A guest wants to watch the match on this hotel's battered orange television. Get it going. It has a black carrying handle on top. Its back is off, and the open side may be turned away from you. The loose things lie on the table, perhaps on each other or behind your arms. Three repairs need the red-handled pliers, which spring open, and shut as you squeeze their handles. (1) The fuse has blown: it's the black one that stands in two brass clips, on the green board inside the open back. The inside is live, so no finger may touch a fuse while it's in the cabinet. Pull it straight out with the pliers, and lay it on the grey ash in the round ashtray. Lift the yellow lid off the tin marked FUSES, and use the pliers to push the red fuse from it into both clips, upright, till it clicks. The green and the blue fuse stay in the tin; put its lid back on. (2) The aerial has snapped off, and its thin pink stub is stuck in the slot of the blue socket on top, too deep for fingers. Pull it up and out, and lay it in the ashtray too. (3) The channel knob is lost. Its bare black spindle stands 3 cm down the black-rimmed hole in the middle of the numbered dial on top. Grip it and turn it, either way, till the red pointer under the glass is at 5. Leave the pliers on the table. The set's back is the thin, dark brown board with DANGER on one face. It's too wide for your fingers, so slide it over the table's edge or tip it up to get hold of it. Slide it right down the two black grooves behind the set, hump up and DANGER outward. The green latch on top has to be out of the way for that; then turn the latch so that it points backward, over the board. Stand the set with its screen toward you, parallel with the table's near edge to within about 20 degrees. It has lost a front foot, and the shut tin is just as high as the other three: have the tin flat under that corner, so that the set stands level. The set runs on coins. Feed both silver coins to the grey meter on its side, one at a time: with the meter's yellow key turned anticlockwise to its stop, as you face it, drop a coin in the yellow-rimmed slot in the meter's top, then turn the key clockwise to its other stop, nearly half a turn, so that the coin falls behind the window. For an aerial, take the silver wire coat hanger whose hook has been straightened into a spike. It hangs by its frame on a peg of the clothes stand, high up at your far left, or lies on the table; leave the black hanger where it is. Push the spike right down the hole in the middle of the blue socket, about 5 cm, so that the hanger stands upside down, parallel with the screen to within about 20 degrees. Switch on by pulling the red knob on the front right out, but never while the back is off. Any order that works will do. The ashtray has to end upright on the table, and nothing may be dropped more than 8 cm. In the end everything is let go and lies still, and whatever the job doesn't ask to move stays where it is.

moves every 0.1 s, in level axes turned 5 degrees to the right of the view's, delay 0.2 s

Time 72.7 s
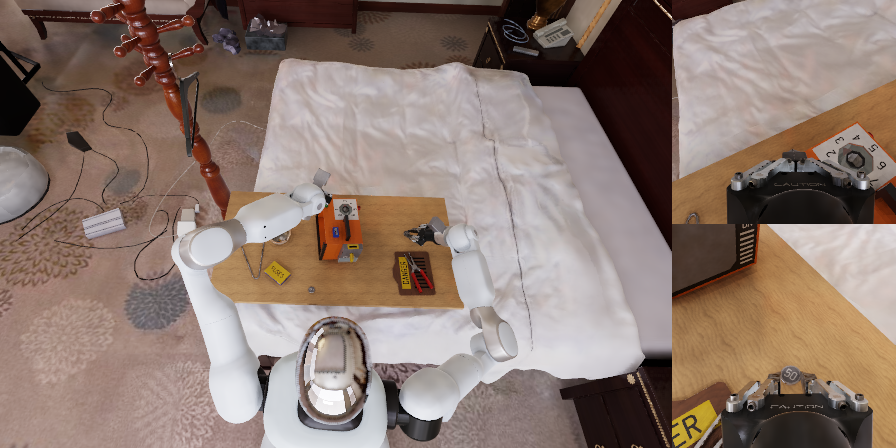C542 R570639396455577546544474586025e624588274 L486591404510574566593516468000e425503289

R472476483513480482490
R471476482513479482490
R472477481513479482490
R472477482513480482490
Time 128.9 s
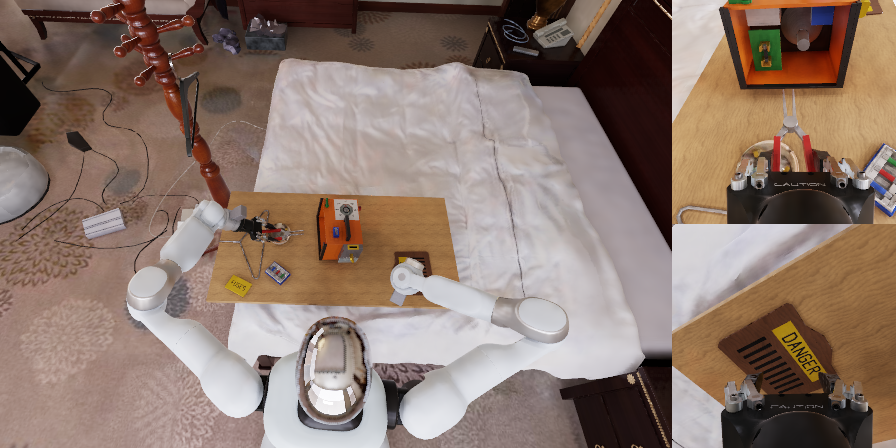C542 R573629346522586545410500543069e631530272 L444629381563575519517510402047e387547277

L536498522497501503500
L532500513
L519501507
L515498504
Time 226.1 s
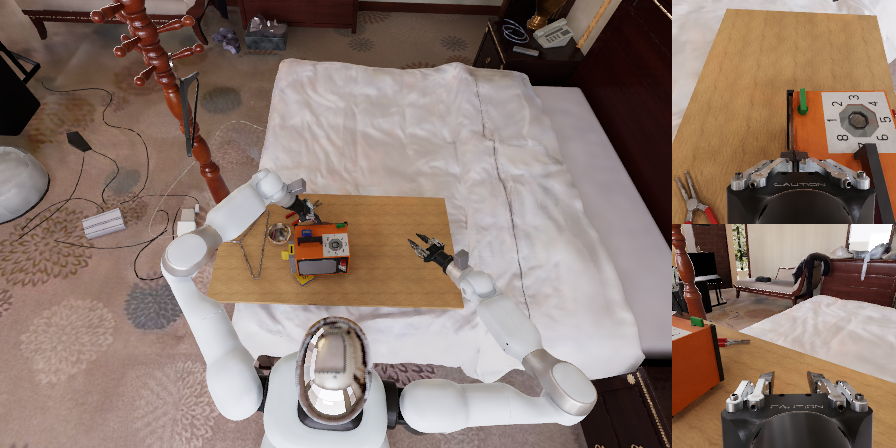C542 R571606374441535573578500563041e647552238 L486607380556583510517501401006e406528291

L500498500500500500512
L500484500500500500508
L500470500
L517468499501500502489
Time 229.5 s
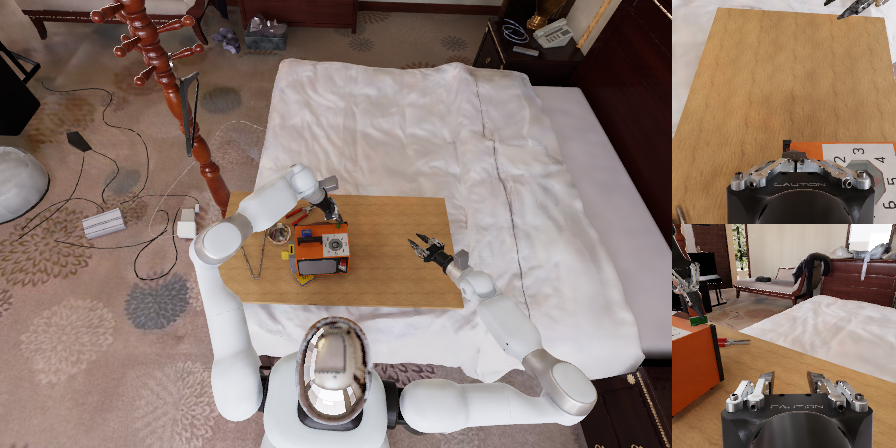C542 R571606374441535573578500563041e647552238 L505605382547588508516500401000e426519299

L499502500e505497501
L498502501
L498502501
L499502501
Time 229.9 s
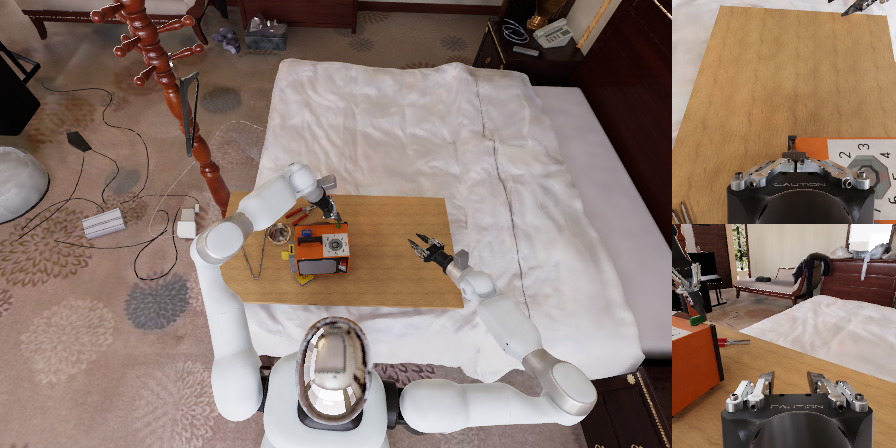C542 R571606374441535573578500563041e647552238 L504605383547588508517500401000e427518299

L499502501
L498502500
L499502500
L499502500
L498502500
L498502500
L499502500
L499486501
L500470501500501501500
L480470504500493503514
L458482506500485505507
L443497504498480506506
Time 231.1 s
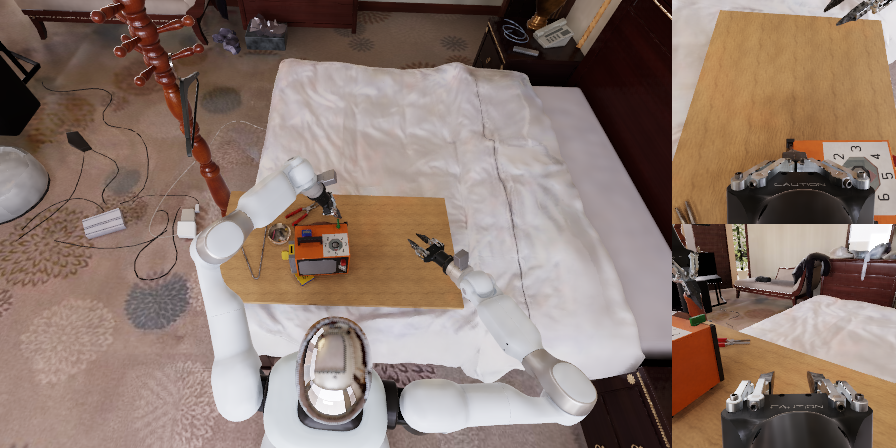C542 R571606374441535573578500563041e647552238 L502596383545589509520500402002e426515296

L440505502497478507500
L440510501497477508505
L440511501497476509505e520462482
L437515500496476511508e536459487
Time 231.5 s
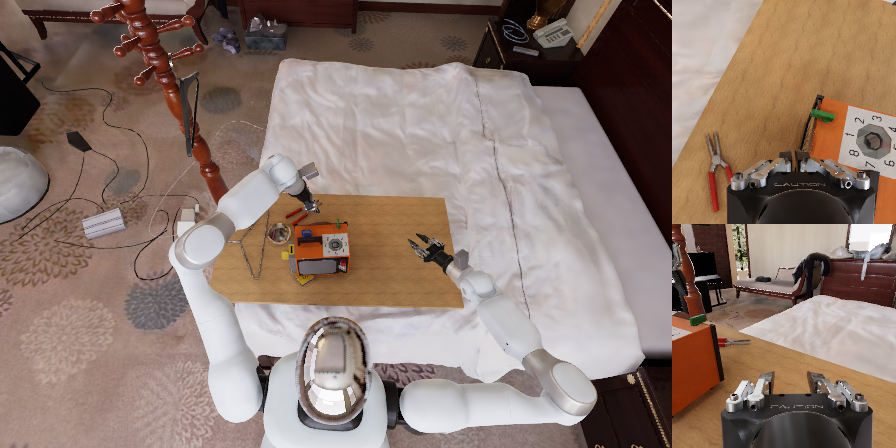C542 R571606374441535573578500563041e647552238 L478596385533593519551499414008e422508290

L433518500496477512506
L433523499496478511508
L436525498497479509505e532492504
L439527497497482507507
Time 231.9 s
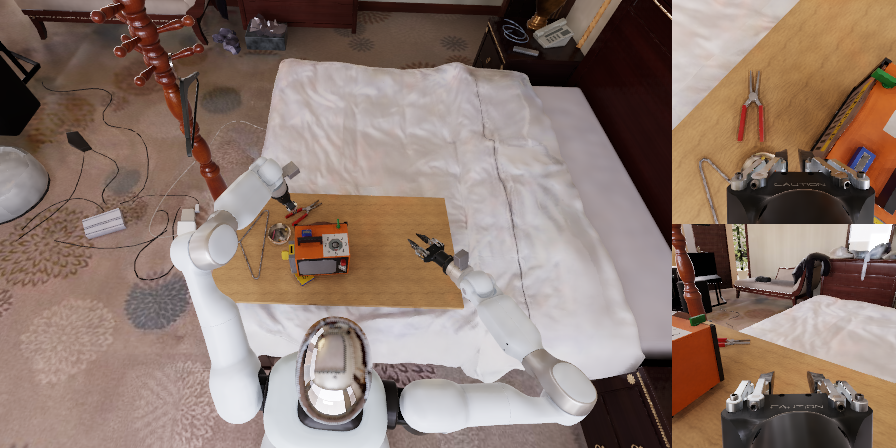C542 R571606374441535573578500563041e647552238 L453603386514597521577503436017e431498286

L439530496498484507505
L445534496499487503500
L447536494499490501500
L448538494499492499500
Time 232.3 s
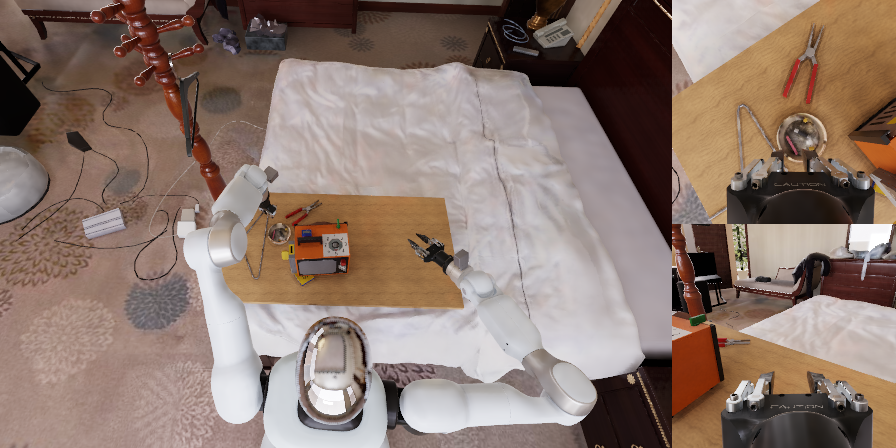C542 R571606374441535573578500563041e647552238 L430615385502598521589508455024e433500289

L451538494500494497500
L455537494501497496500
L459535494501499495500
L472524496501499497500
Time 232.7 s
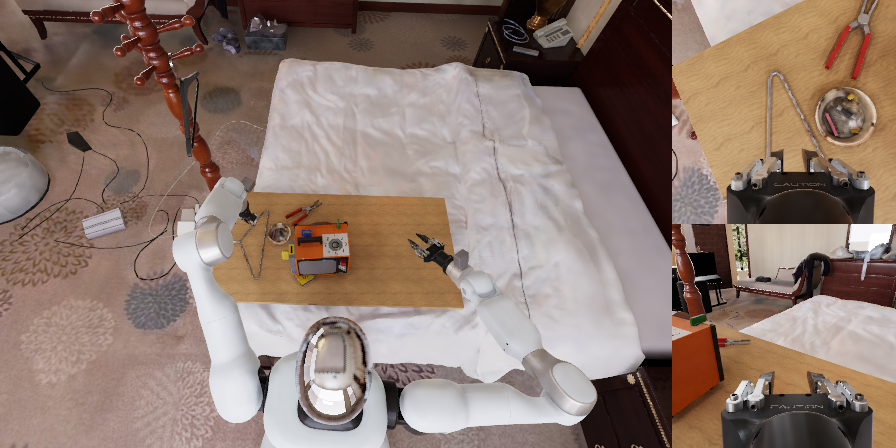C542 R571606374441535573578500563041e647552238 L410630382504598522593504463024e423508291

L481515498501499499500
L493506501
L496503499
hold
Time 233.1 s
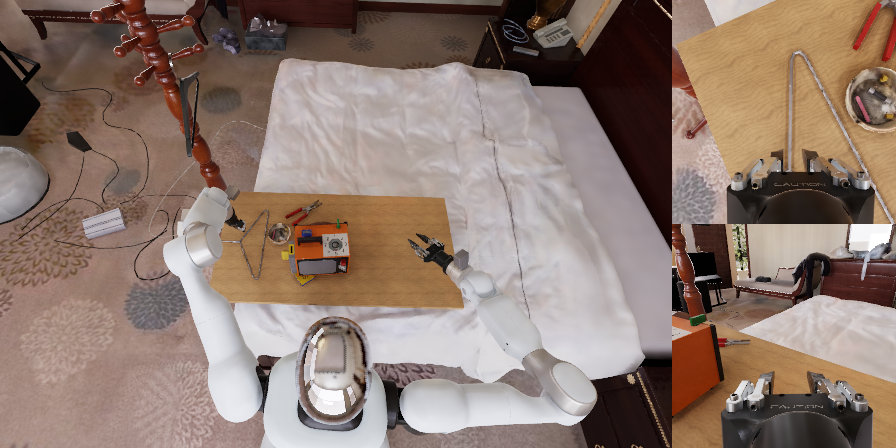C542 R571606374441535573578500563041e647552238 L402637381508597523593501464024e417513291

hold
L500503502
L501505504499501500500
L504512508
L505515513500502500500
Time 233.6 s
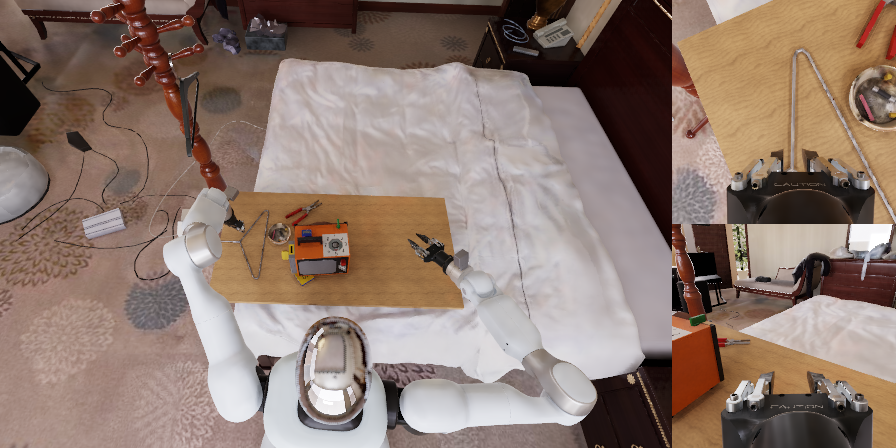C542 R571606374441535573578500563041e647552238 L402638382508597522593501464024e417515292

L505512509
L503510507
L503510507
L504511506
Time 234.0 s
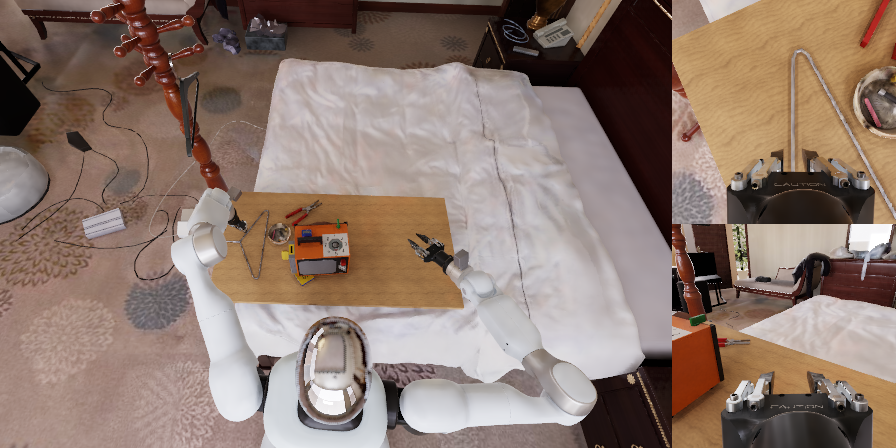C542 R571606374441535573578500563041e647552238 L403643385508597522593501462024e418520295

L503508505
L502504504
L502504503
L502505503
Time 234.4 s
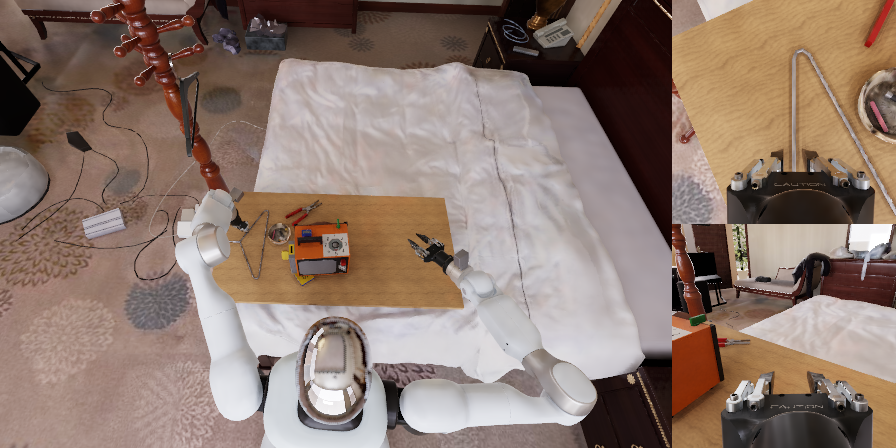C542 R571606374441535573578500563041e647552238 L403647386508597522593501462024e418524297

L502507502
L502508502
L502505502
L502502502500501500476
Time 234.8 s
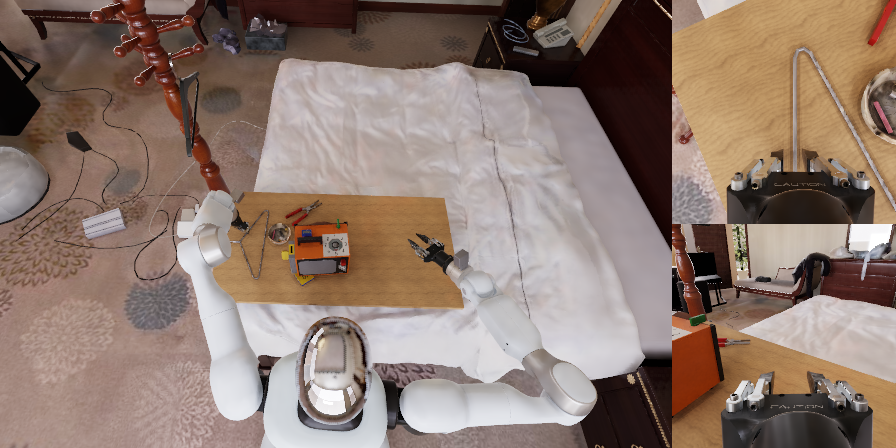C542 R571606374441535573578500563041e647552238 L403649387508597522593501462024e418525298

L502500501500501500476
L502500501500500501486
hold
L502500500
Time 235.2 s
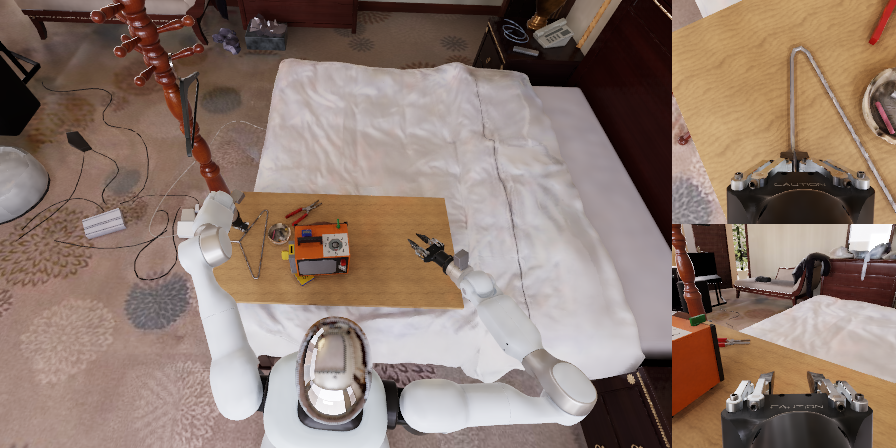C542 R571606374441535573578500563041e647552238 L403650387508597522592501462004e418526298

L502500500
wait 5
R494501495 L501495500
R488501491501502500500 L501490500
R471504480501504501500 L500477501
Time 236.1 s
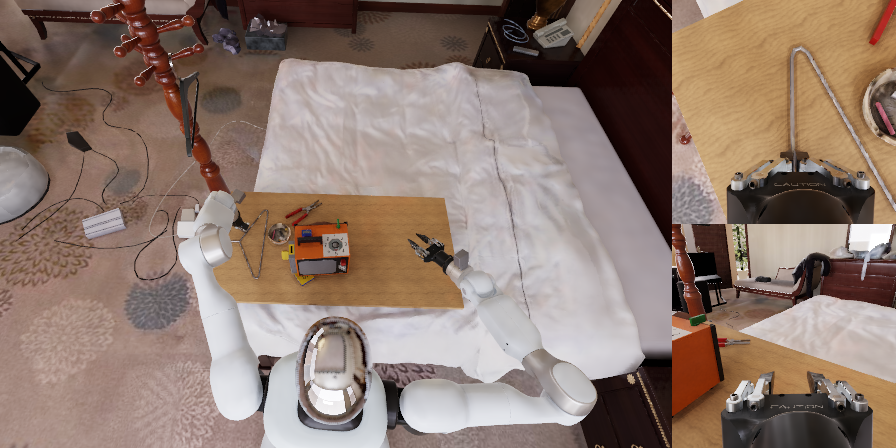C542 R570606373442534574578500562041e647552237 L404649387508597522593501462005e419524298

R457506470501505501500 L499467499
R445507461500505502500 L499457490506500497496
R442506458501506502500 L500454479510499493496
R439506456501505502500 L505454463515497487496e445459428
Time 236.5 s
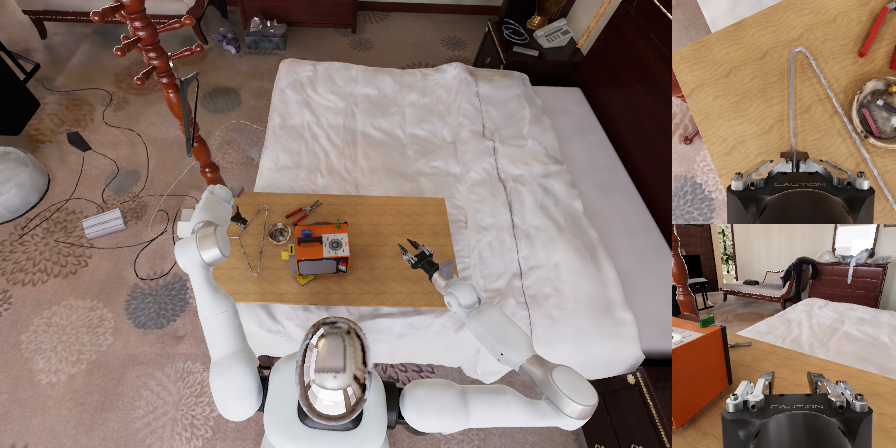C542 R558607364449532580584499554041e647553238 L405636387509596526592502461005e414516289

R438507455500505502500 L513454458519497484496e432472408
R440507456501505502500 L528453461519496482496
R438507456501505503500e481540552 L536451469519496482496
R444508459500505503500e473551554 L542450479518495482496e454522422
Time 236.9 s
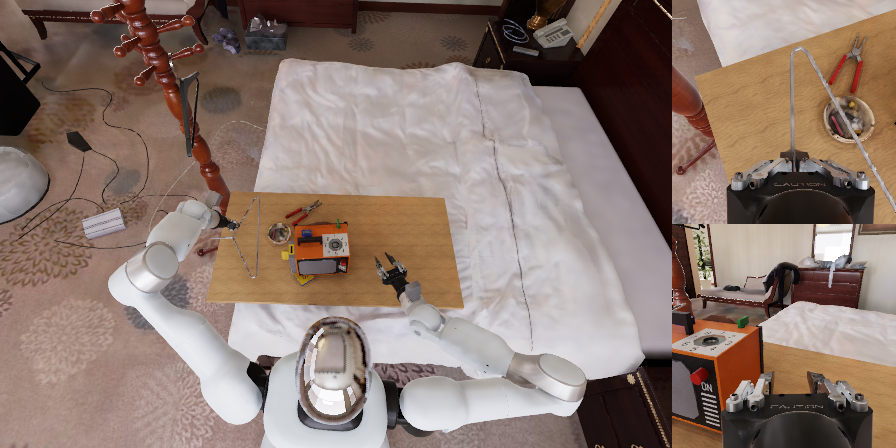C542 R536609349459528587590499543041e643559249 L407615374524582551594493466005e395506261

R447507462499504503500 L544452486516493483496e457537433
R462505473499502502500 L552451496515493483496
R474504482500501501500 L553452501515492483496
R490503492e489519505 L553457504514490484496e483534485
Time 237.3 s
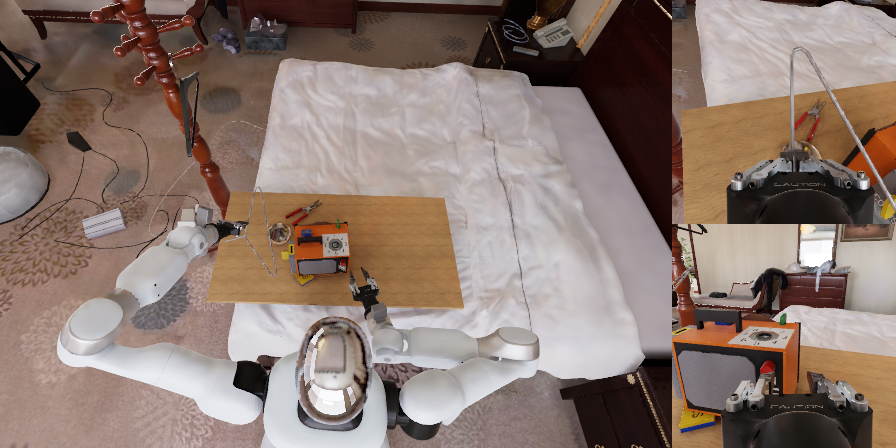C542 R516611335465527590593501536041e634575268 L424594370534559573594478473005e380513236

R495503496e498511496 L555459506513488483496e486532500
L556460507514486481496
L554466507513485481496
L548476502512484481496
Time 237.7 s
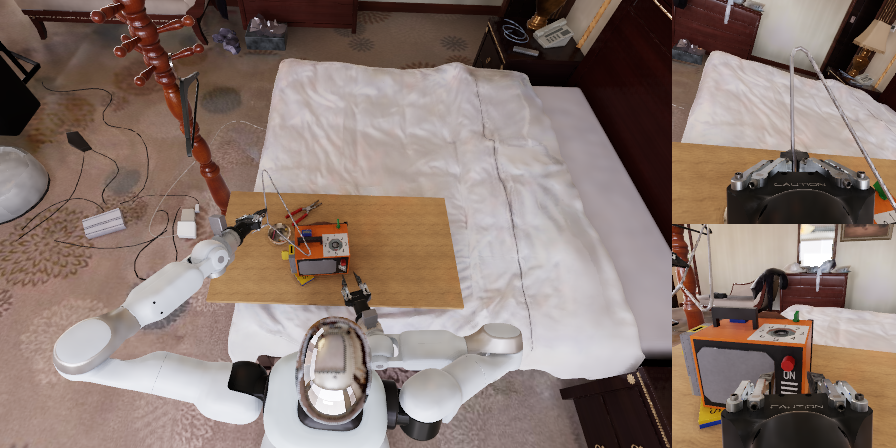C542 R514612333466527590594501535041e629581271 L443575374528532590590459487005e376521236

L542480500512484482496
L534489495511483482496e502552562
Re502505493 L528491493511482482496e492634561
Re502506492 L511489489513476476496e506671558
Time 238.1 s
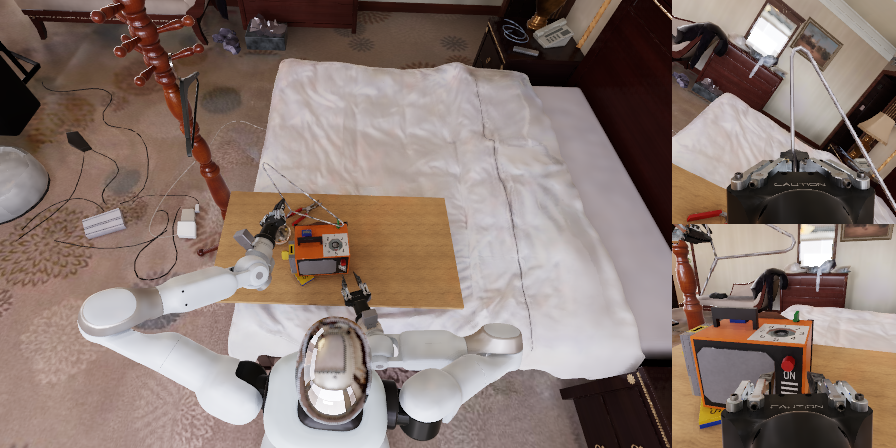C542 R514612333466527590594501535041e629582271 L459566376511511599580440498005e381525255

L498484485516470470496e534687557
L482488478518463464496e579745531
L465496472518458458496e644787488
L439519475512457459496e639756454
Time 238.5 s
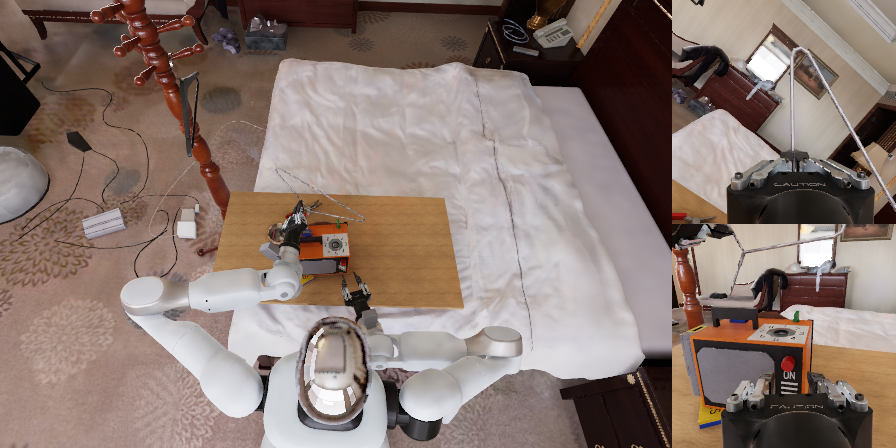C542 R514612333466527590594501535041e629583270 L476561373505496600574433494004e388562272

L404549480504454461496e623714421
Re502504494 L391568488496458470496e596656409
Re502505493 L414570491492470482496e566598418
L460545496493487493496e529538456
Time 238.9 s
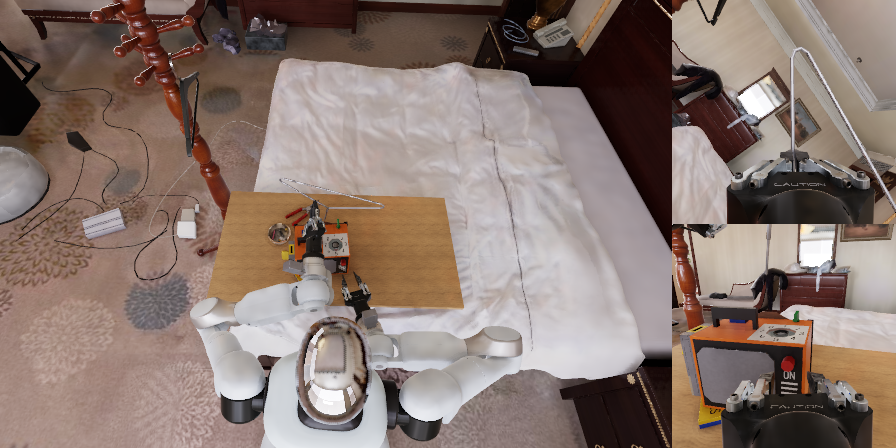C542 R514612333466526590593500536041e629584269 L470560367475483595549413498004e412610272

L491509499499497499496
L498498500
hold
hold
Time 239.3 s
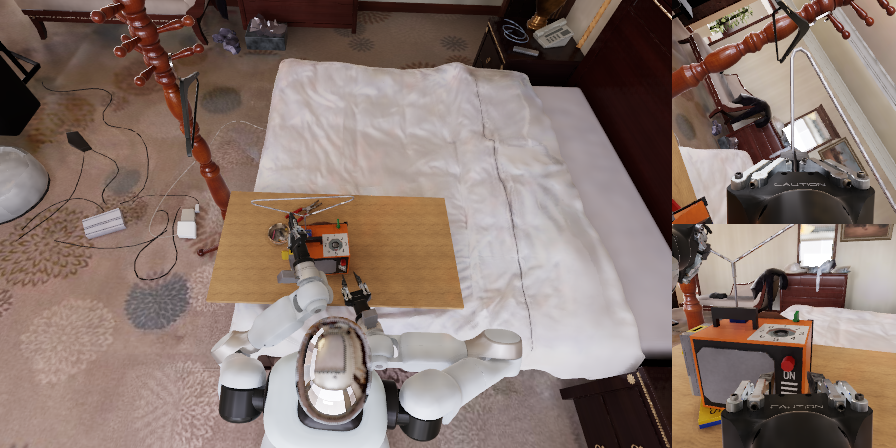C542 R514612333466527590594501535041e630585268 L460571366463491593543410508004e425629257

L500503500
L501506500
L501508500e519514483
L501507500e525517480
L499507500
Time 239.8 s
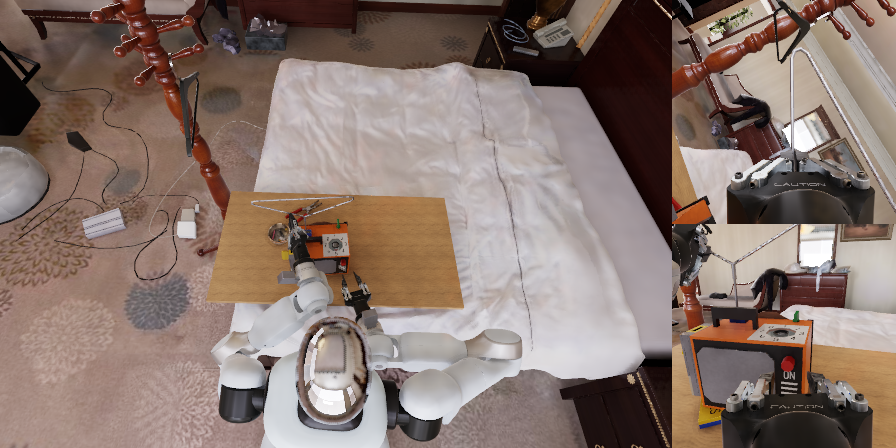C542 R514612333466527590594501535041e630585268 L461572366464490593545411507004e426630255

L498501500
L499500500
hold
hold
